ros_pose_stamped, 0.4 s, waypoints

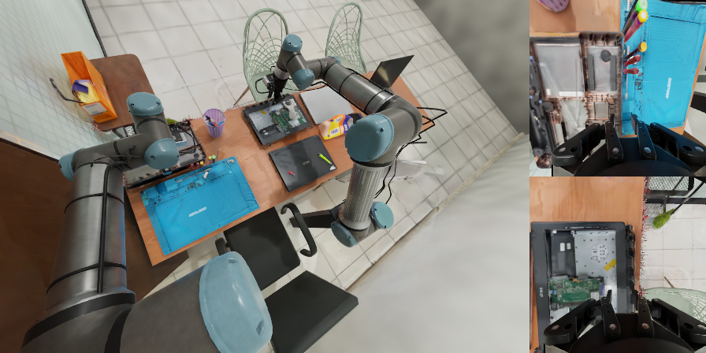R 758 -287 72, 0 0 -100, 100 4 0, 44. L 561 327 108, -17 21 -96, -98 -2 17, 38. Camera 252 203 822, 16 -32 -94, -44 -87 22
right_pose: {position: {x: 0.7581, y: -0.2865, z: 0.0721}, orientation: {x: -0.692, y: -0.722, z: 0.002, w: 0.001}}
right_gripper: {position: 0.0445}
left_pose: {position: {x: 0.5609, y: 0.3274, z: 0.1081}, orientation: {x: -0.703, y: 0.698, z: 0.136, w: 0.012}}
left_gripper: {position: 0.0378}

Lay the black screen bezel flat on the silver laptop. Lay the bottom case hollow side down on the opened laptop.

right_pose: {position: {x: 0.7566, y: -0.2856, z: 0.0569}, orientation: {x: -0.692, y: -0.722, z: 0.002, w: 0.002}}
right_gripper: {position: 0.0449}
left_pose: {position: {x: 0.5613, y: 0.3283, z: 0.0951}, orientation: {x: -0.703, y: 0.698, z: 0.135, w: 0.013}}
left_gripper: {position: 0.0379}
